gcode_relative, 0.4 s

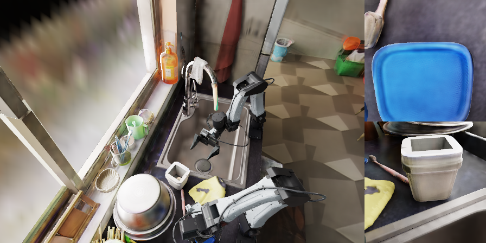R 267 26 84, 37 91 -20, 92 -38 -1, 98. L 175 373 46, 9 -10 -99, -67 -74 1, 98. Camera 184 642 982, 19 -65 -74, -96 -28 0

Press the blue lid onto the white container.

T1 G91 G1 X0.0 Y0.0 Z0.0 A0.0 B0.0 C0.0 S98.2
T2 G91 G1 X1.9 Y0.0 Z-10.6 A-0.1 B0.1 C0.2 S97.9
